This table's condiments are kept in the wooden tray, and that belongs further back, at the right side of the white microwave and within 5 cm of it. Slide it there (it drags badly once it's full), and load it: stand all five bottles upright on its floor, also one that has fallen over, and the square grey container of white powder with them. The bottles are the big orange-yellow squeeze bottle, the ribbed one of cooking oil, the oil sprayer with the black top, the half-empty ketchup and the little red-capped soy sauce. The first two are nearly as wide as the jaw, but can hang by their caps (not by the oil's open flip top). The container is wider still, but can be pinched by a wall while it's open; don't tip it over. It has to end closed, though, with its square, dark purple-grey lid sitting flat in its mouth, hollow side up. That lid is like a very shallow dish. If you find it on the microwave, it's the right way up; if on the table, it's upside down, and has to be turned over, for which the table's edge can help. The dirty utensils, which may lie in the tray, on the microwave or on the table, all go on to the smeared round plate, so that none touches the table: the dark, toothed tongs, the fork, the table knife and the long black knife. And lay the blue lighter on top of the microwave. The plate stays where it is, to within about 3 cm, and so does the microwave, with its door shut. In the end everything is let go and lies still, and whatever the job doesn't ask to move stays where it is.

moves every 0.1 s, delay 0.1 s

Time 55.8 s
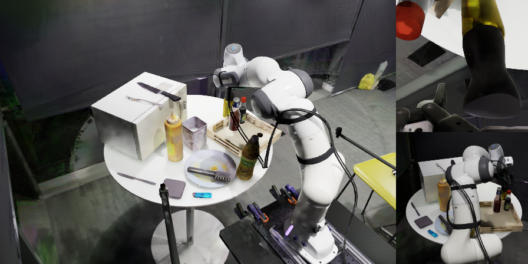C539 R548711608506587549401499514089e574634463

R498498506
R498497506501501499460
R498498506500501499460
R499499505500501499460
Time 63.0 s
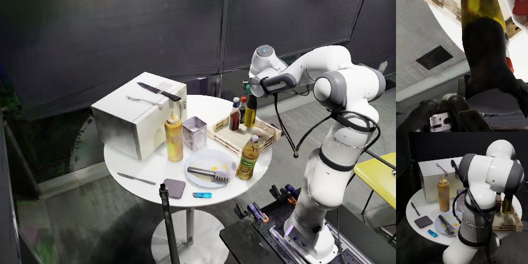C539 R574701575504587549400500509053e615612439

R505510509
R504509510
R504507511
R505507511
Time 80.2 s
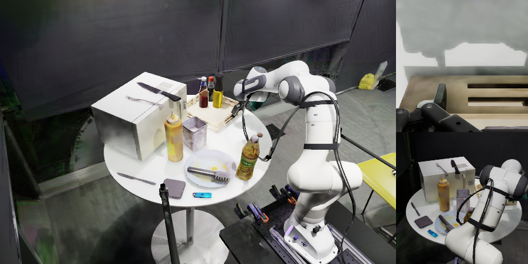C539 R560755604477595520437501423089e605644487

R468502539503491506500
R473502530502493505500
R474502526502494505500
R475501523501495505500
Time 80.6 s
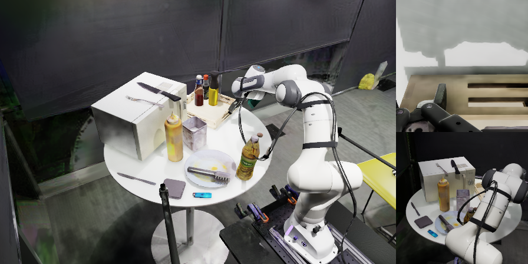C539 R555755613471593522442501419089e604652492

R475500520501495505500
R477499517501496504500
R478499515501496503500
R479499513500496503500
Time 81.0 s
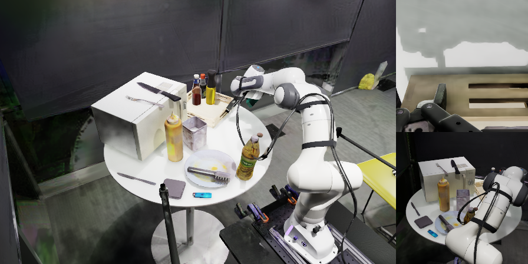C539 R551755618467592523444501417089e604657494

R480499512500496503500
R480499511500497503500
R480500510500497503500
R480499510500497503500
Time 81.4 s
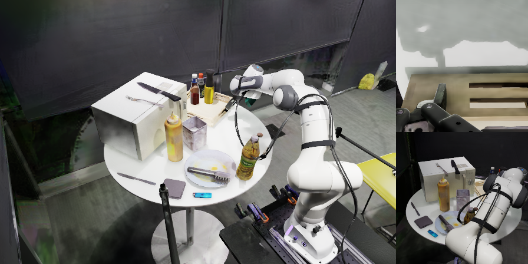C539 R549755620465591523445501416089e604660496

R482499508500497502500
R484499506
R485499503
R486499502
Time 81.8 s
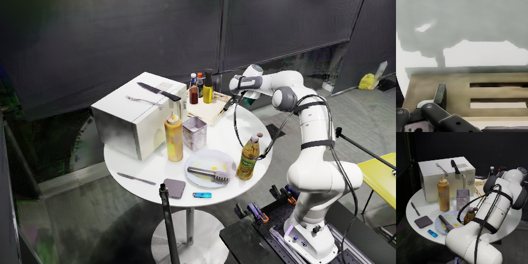C539 R547755622464590524446501416089e603663497

R487499501
R488499501
R490500501
R492500500
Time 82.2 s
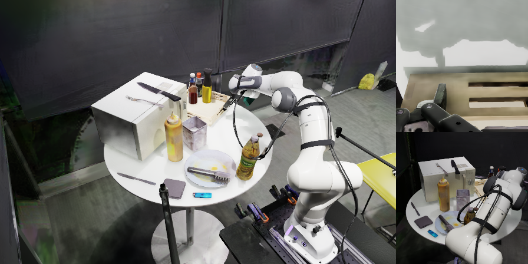C539 R545755623463590523447500415089e603664497

R496501500
hold
R503501499
R504501499
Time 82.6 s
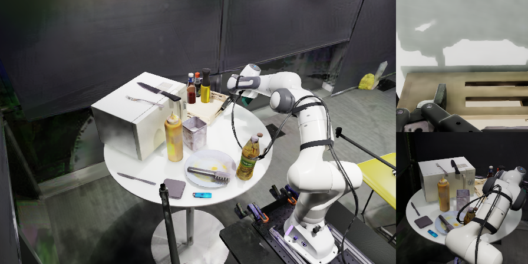C539 R543755623462590523448500415089e602665497

R504501499
R504501499
R504501499
R504501499
R504501499
R504501499
R512495494
R519490489
R529472482
R536455475
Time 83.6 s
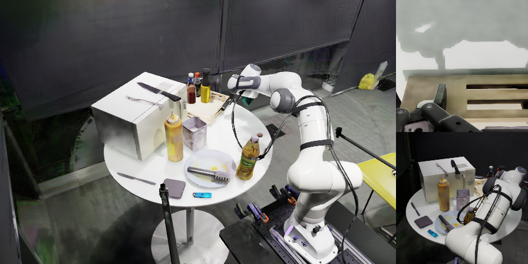C539 R545755622462590522448499415089e602664497

R524442463502501501500
R507436450502502502500
R491447442503502502500
R482461438503503502500
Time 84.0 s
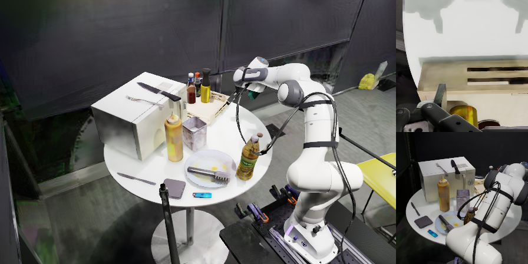C539 R550740618461589525447500415089e607651491

R481473438503504501500
R490484450502504501500
R492486453503504501500
R491484454503505501500
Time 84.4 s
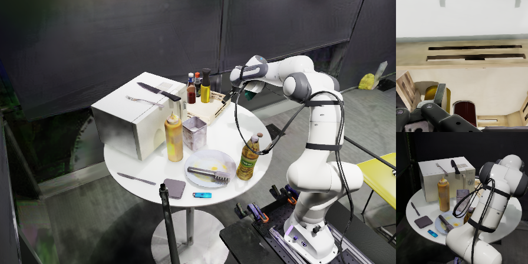C539 R542732605459587527445500416089e606638482

R486482451504505502500
R490483458503504501500
R489482456503504501500
R488481455504505501500
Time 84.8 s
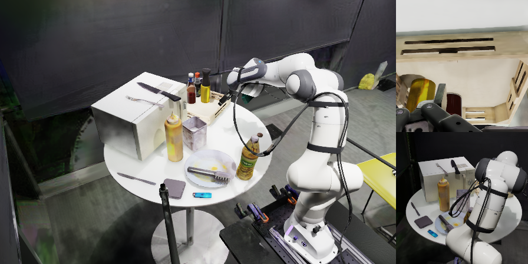C539 R536728596457585530443501418089e606631475

R485480452504505502500
R489484458504504501500
R488483457504504501500
R488483456504505501500
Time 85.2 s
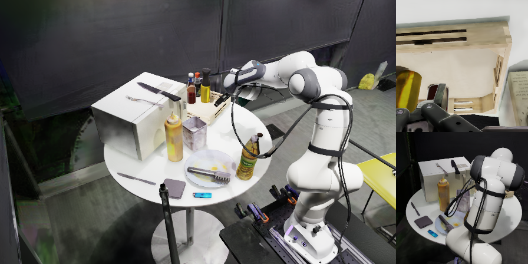C539 R530724586455583534441501419089e605625468

R485481453504505502500
R489484460504504501500
R489483459504504501500
R488483458504504501500
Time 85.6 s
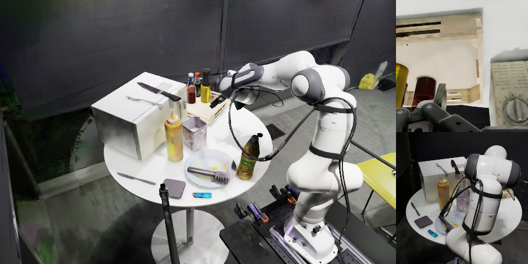C539 R524720577454581537439501421089e603621460

R485481454505505502500
R489485461504504501500
R489484459504504501500
R489483458505504501500
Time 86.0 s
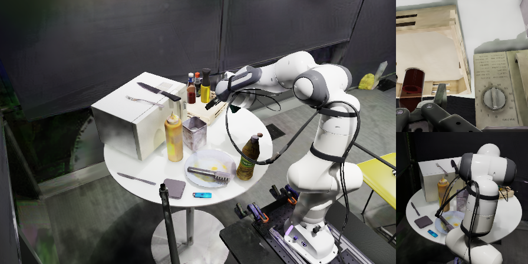C539 R518715567452578540437501422089e602618453

R487482455505505502500
R491485462505504501500
R491485460505504501500
R490484460505505501500
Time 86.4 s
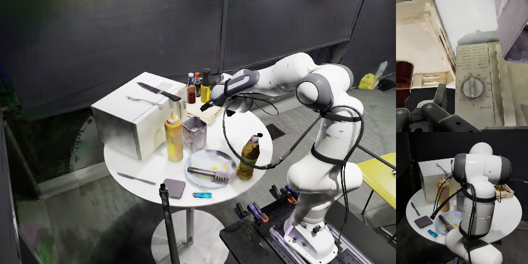C539 R511711558450575543435501424089e600615446

R487483456505505502500
R491486463504504501500
R491485462505503501500
R491484462505504501500
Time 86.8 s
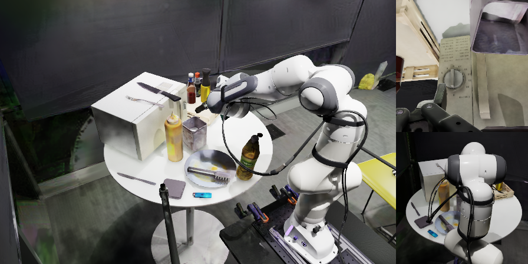C539 R505707548449573546433500426089e599614439

R488483458506504502500
R492487464505503501500
R493488463505503501500
R493487464506504501500
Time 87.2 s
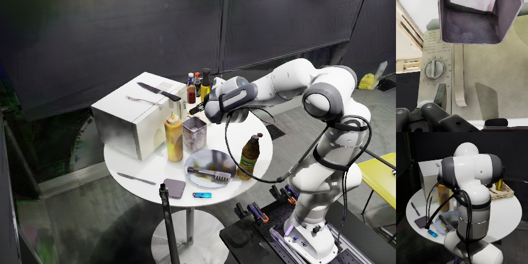C539 R498702538448570549431499428089e599612432

R490485461506504501500
R496490468506504500500
R495490468506504500500
R494490468507504500500
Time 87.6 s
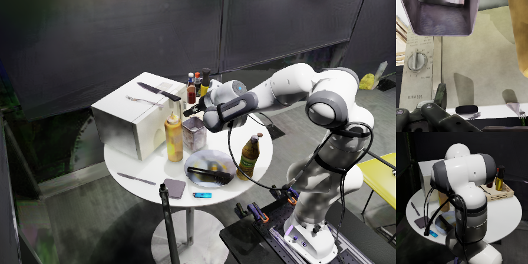C539 R492698528446567551429497429089e598612424

R490489466507504500500
R495492473506504499500
R494496479506504499500
R494501485506504499500
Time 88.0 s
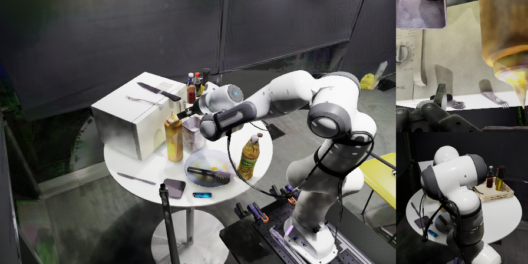C539 R485693518445564554429497430089e595612415

R493504489505504499500
R492504491505504500500
R494503495505503500500
R494502497505503500500
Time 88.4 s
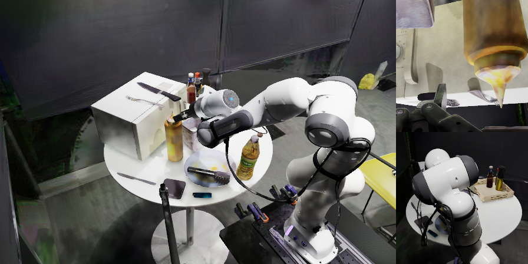C539 R482693514445562556427497432089e591614410

R495502499504503500500
R494502500504503500500
R494503500504502499500
R494503500504502499500
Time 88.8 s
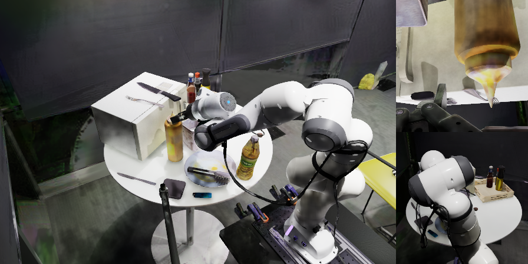C539 R479693512445561557426497432089e589615408

R495504500504502499500
R498504501504502499500
R500503502504502499500
R502503503504502499500
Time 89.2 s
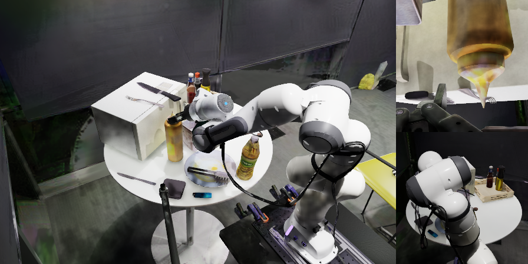C539 R477694511445560558426498432089e587616407

R502503503503502499500
R502503503503502499500
R502503503503502499500
R502503503503501499500
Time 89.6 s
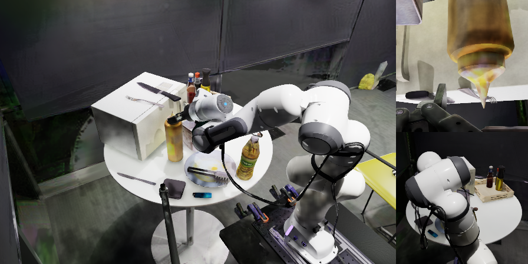C539 R477694511445560559426498433089e586616406

R502502502
R502502501
R502501500
R501502500
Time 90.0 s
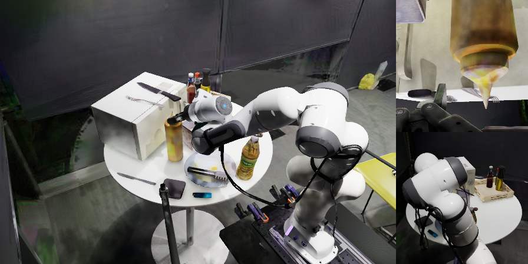C539 R477694512446559560425500434089e585617405

R501502499
R501502499
hold
hold
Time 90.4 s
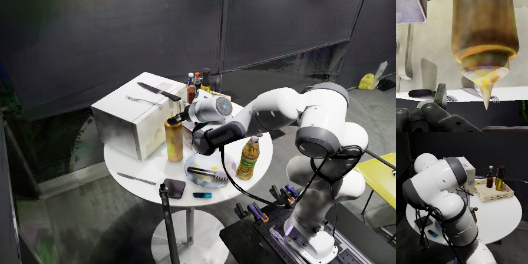C539 R477694512447559561425501434089e584617404

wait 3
R496504504
R492509508
R488513512
R484513516
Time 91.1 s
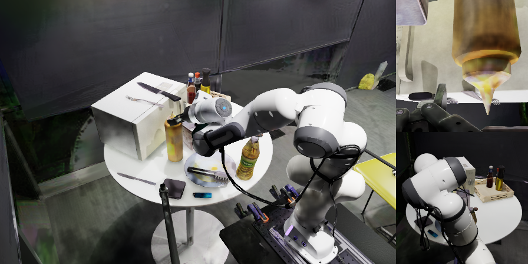C539 R477696513447559561425501434089e583618405

R482509516
R482505514
R483502512
R484500510
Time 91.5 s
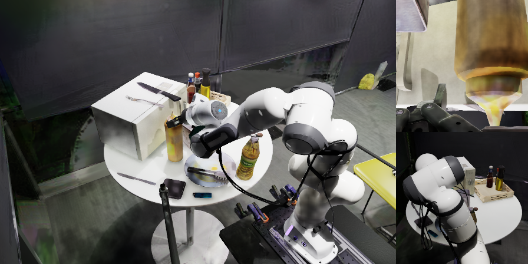C539 R474702517448559561425502434089e577619410

R486497507
R489495504
R491493502
R492492501
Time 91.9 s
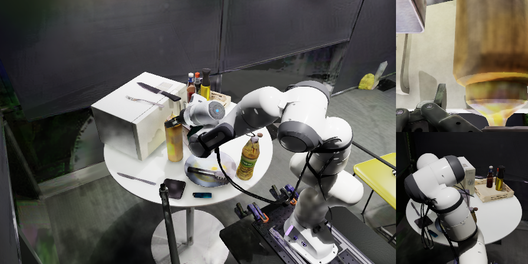C539 R473704519448560561425502434089e575620413

R493492501500499502460
R493492501500499502460
R495494501499500502460
R497496500499500501460
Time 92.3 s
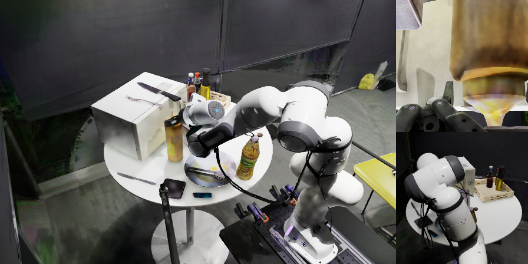C539 R471702519447559561425501434071e575620413

R498498500499500500460
R499499500499500500460
R499499500499500500460
R499499500499500500460
